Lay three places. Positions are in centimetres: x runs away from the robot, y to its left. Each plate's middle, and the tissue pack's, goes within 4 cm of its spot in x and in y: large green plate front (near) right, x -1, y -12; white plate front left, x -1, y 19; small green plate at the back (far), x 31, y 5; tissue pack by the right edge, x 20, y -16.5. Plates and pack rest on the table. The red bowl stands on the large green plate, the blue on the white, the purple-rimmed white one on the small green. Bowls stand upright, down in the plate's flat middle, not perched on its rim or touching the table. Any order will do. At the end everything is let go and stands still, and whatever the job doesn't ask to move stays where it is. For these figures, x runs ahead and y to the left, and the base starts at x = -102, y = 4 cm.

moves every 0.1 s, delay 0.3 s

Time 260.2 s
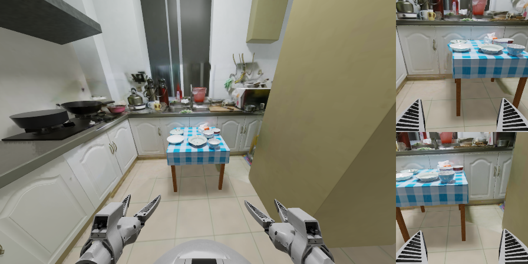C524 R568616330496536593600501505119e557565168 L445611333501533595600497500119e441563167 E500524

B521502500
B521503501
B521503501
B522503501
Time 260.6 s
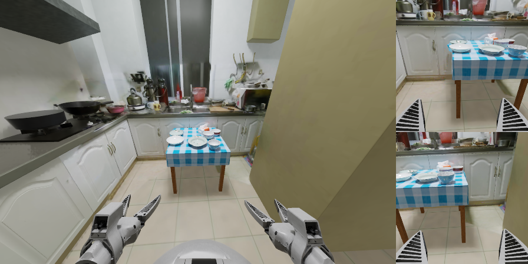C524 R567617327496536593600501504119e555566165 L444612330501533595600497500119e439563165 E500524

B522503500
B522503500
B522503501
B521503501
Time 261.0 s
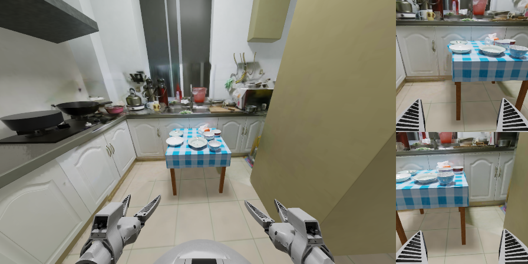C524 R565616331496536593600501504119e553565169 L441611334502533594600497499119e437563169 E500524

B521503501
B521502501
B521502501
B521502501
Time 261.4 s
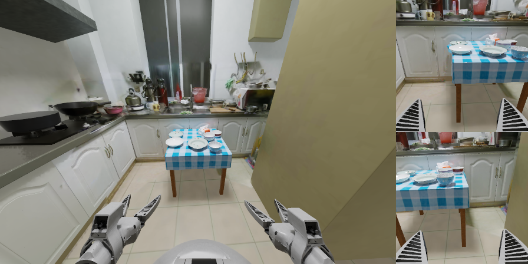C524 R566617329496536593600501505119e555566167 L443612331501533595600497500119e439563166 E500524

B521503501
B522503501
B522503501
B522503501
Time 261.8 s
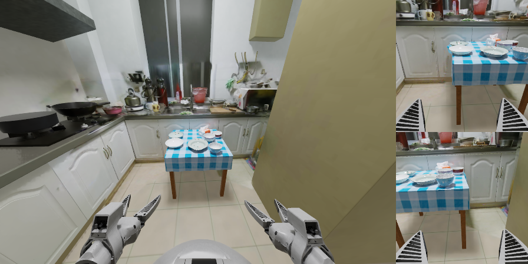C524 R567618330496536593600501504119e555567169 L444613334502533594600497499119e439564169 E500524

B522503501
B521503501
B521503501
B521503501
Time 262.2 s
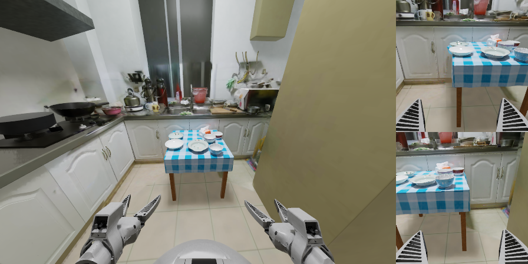C524 R567619332496536593600501504119e556568170 L444615334501533595600497500119e440566169 E500524

B521503501
B521502501
B522502501
B522502501
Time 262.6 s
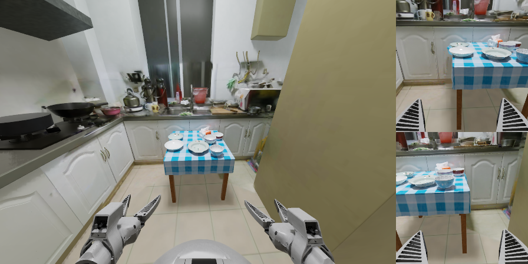C524 R568613326496536593600501504119e557562165 L445608329501533595600497499119e441560164 E500524

B522503501
B522503501
B521503501
B521503501
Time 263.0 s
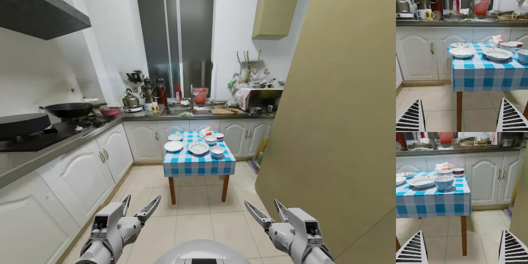C524 R566616331496536593600501504119e554565169 L443612334502533594600497499119e438563169 E500524

B521503501
B521503501
B521503501
B522503501
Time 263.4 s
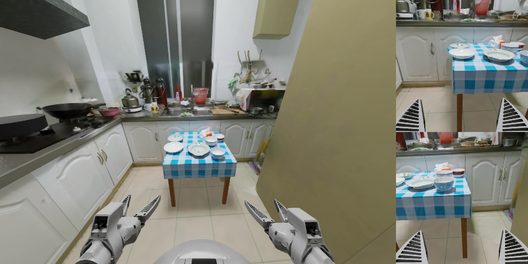C524 R567616331496536593600501504119e555565169 L444611334501533595600497500119e439563169 E500524

B522503501
B522503502
B522502502
B521502501
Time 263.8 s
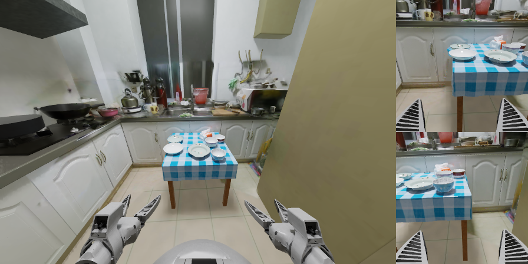C524 R567617330496536593600501505119e556566168 L444612333501533595600497500119e440563167 E500524

B521502501
B521503501
B521503501
B521503501
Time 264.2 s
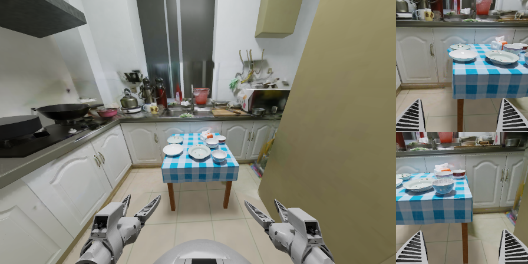C524 R569618329496536593600501504119e557567167 L445613332501533595600497500119e441564166 E500524

B522503501
B522503501
B522503501
B522503501
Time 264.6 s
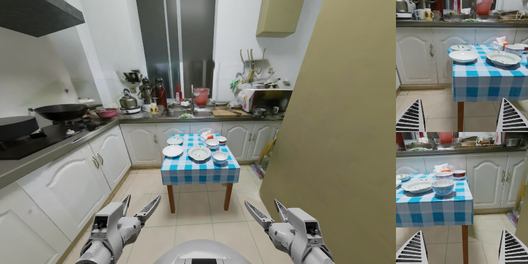C524 R566614328496536593600501504119e554562166 L443609331502533595600497499119e438560166 E500524

B521503501
B521503501
B521502501
B521502501
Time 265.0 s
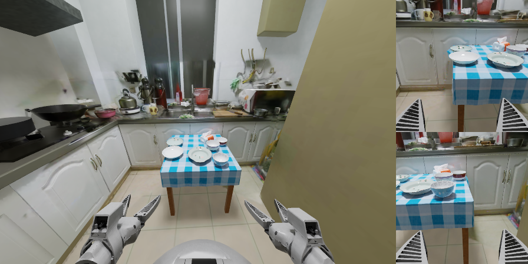C524 R568617330496536593600501505119e557566168 L444612332501533595600497500119e441563167 E500524

B521502501
B522503501
B522503501
B522503501
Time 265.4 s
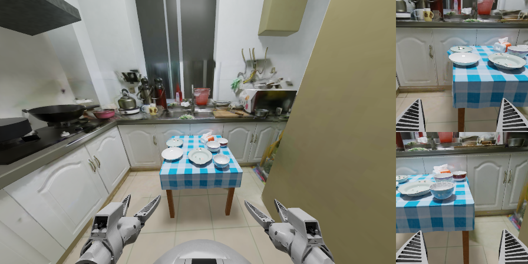C524 R568618332496536593600501504119e556567170 L445614335502533595600497499119e440565170 E500524

B522503501
B521503501
B521503501
B521503501
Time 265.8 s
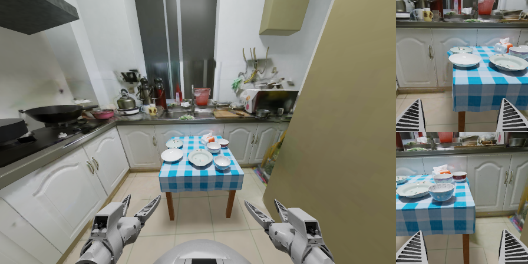C524 R567618331495536593600501505119e557567169 L444613332501533595600497500119e441565167 E500524

B521503502
B522503501
B522502501
B522502501
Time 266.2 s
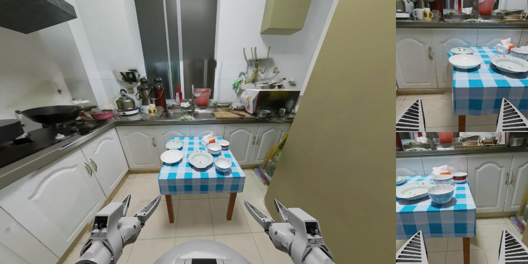C524 R566615331495536593600501505119e557564169 L443610332500533595600497501119e441561167 E500524

B521502501
B521503501
B521503501
B521503501
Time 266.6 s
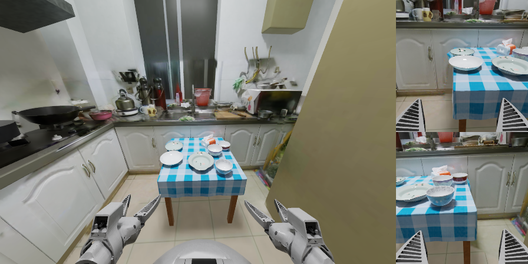C524 R567616331496536593600501504119e556565169 L444611333501533595600497500119e440562168 E500524

B522503501
B522503501
B522503501
B522503501
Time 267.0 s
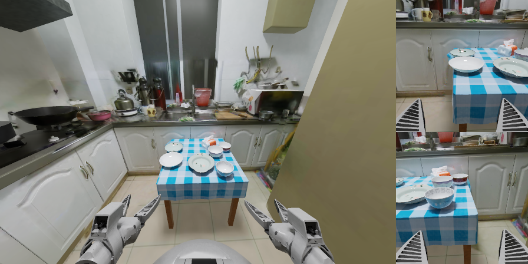C524 R566619330496536593600501504119e554568168 L442614333501533595600497500119e438566167 E500524

B521503501
B521503502
B521503501
B521502501
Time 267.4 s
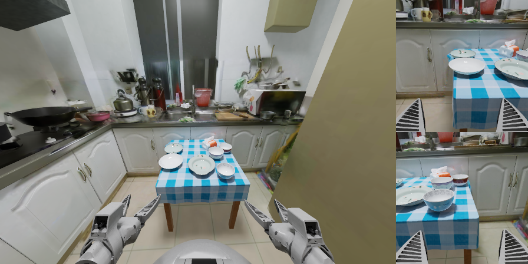C524 R567617328497536593600501503119e553566166 L444612333503533594600497498119e437563168 E500524

B522502501
B522502501
B522503501
B522503501
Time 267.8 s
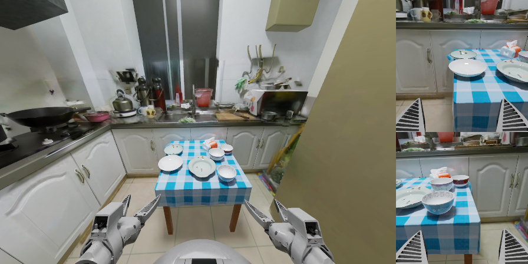C524 R568619328496536593600501504119e556567167 L445614332502533594600497499119e440565167 E500524

B521503501
B521503501
B521503501
B521503501
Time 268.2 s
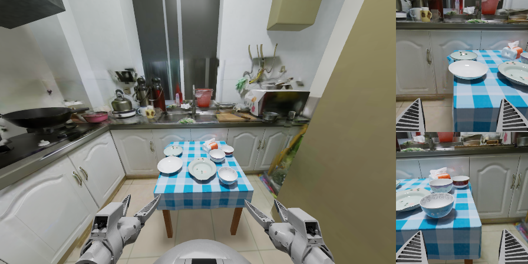C524 R564618329497536593600501503119e551567167 L440613333502533594600497499119e435565168 E500524

B521503501
B522503502
B522503501
B522502501
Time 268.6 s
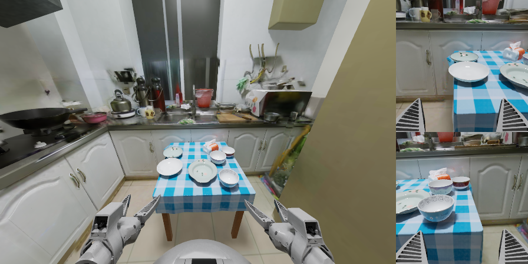C524 R568618331496536593600501504119e557567169 L445614334501533595600497500119e441565168 E500524

B522502501
B521502501
B521503501
B521503501
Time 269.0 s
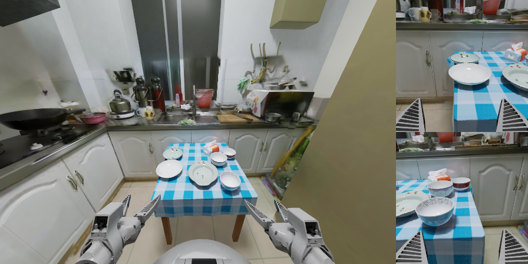C524 R567618331496536593600501504119e556567169 L444613334501533595600497500119e440565169 E500524

B521503501
B522503501
B522503501
B517503501
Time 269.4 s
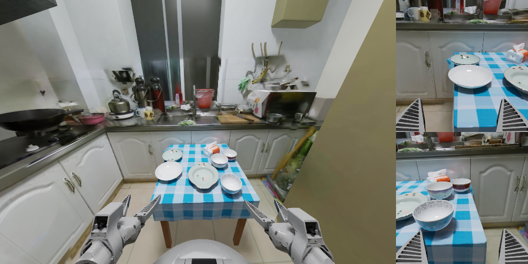C524 R570618329495536593600501505119e561567167 L447613331500533595600497501119e445564166 E500524

B512502501
B507502501
hold
hold
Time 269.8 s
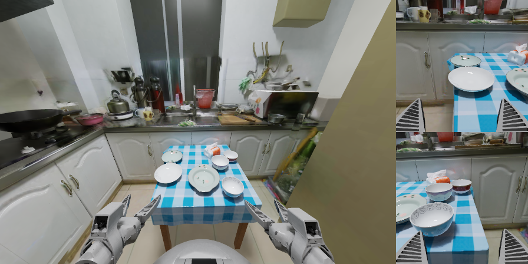C524 R568617332496536593600501504119e557566170 L445613335501533595600497500119e441564169 E500524

hold
hold
E495594
E495594
E498550
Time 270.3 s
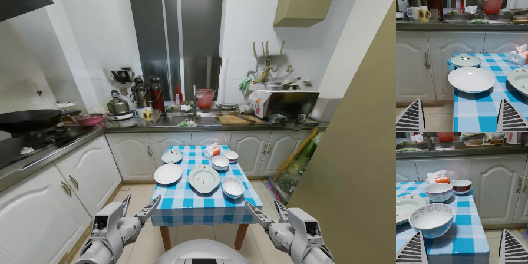C524 R568617331496536593600501504119e557566170 L445613334501533595600497500119e441564169 E500529

E499509
hold
hold
R495500502500497499500
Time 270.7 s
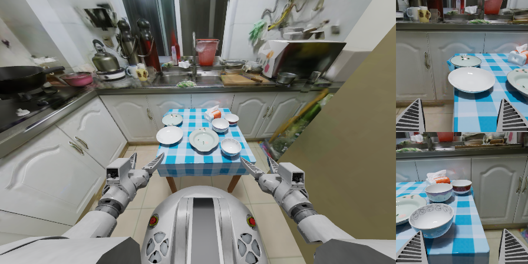C542 R569613327496536593600501504119e558563166 L446609330501533595600497500119e441560165 E500542

R490499504500495498500
R485498506499490496489
R482495507499485495489
R479493508499483495483
R479493507499482494488
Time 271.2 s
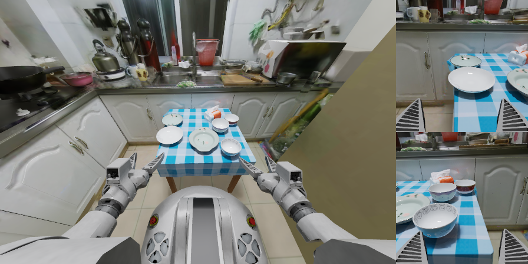C542 R566614329490537592599497512113e562566167 L445609330501533595600497500119e441560165 E500542

R480493507499482493483
R481494507499482494488
R481494506499482494482
R483495506499482493488e546516532
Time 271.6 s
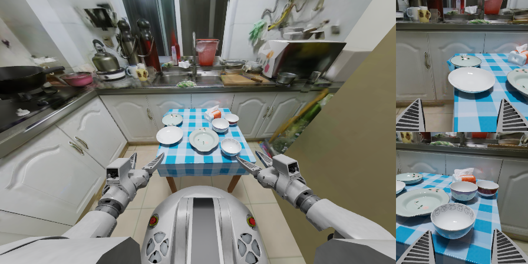C542 R558612331471541586593490536088e575574173 L446609330501533595600497500119e441560165 E500542

R485496506499482493483e548513536
R485497505499481493488
R486498506499482494482
R487498506499482494488
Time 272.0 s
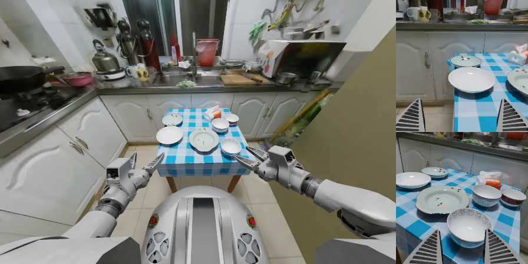C542 R552609333454546576579483558062e592581186 L445609330501533595600497500119e441560165 E500542

R488498506500482493487
R489499507500482493492
R489499507500482493500
R489501507499482493500
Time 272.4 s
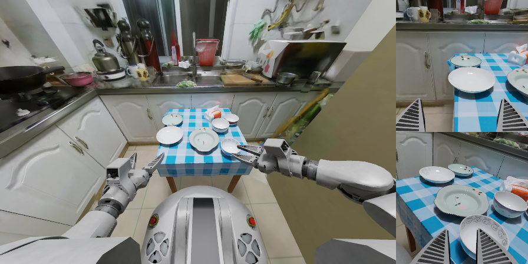C542 R545609335439553559557478579038e610583205 L445609330501533595600497500119e441560165 E500542

R489504506499484494500
R493504507500487495500
R494504505500489496500
R497501503501494498500
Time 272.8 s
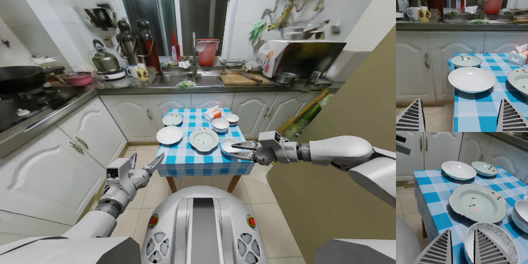C542 R541611337432559543536476590035e620580220 L445609330501533595600497500119e441560165 E500542

R499502502501496499500
R499505500500497499500
R500505501500497499500
R499506501500497499500
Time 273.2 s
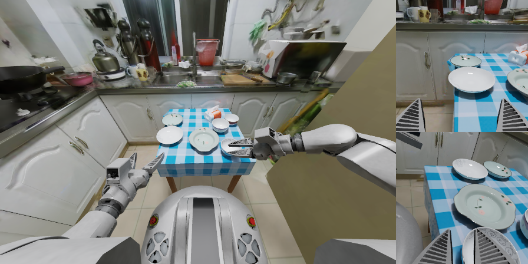C542 R540612338430561537527474593035e624578227 L445609330501533595600497500119e441560165 E500542

R500506502500497498500
R500504501
hold
hold
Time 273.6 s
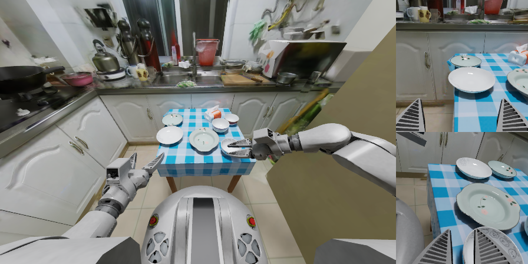C542 R540614339430562535524474594035e624577229 L445609330501533595600497500119e441560165 E500542

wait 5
R500506502
R501511504
R502515507
R502518508
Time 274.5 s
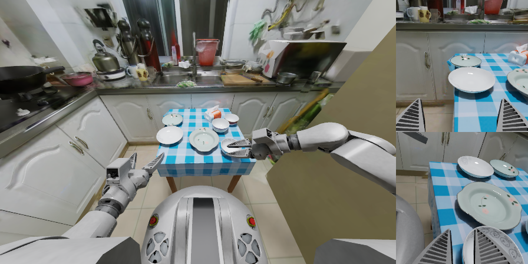C542 R540617339430563534522475594035e625577230 L445609330501533595600497500119e441560165 E500542

R502515507
R502512507
R502509506
R502505505
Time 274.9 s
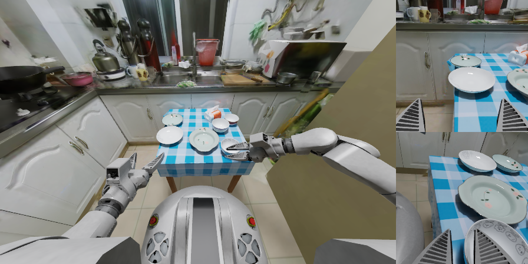C542 R540623341430563533522475594035e624578231 L445609330501533595600497500119e441560165 E500542

R501502503500500500464
R500500502500500500464
R500499502500500501486
R500500500500500501493
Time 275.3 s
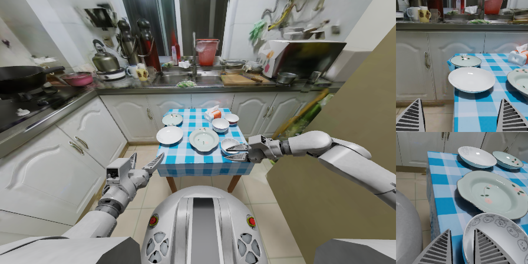C542 R541626342430563533522475594014e624578231 L445609330501533595600497500119e441560165 E500542

R500500500500500500493
R499499499500500500493
R500495500
R500491500
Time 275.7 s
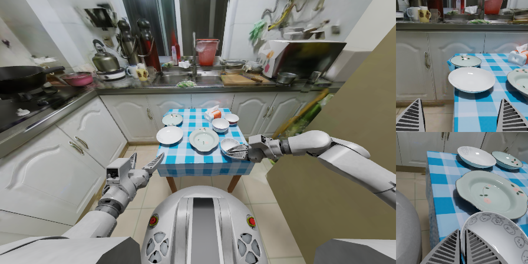C542 R541626342429562534522474594007e624578232 L445609330501533595600497500119e441560165 E500542

R500482500
R499476499
R499468499
R499463499
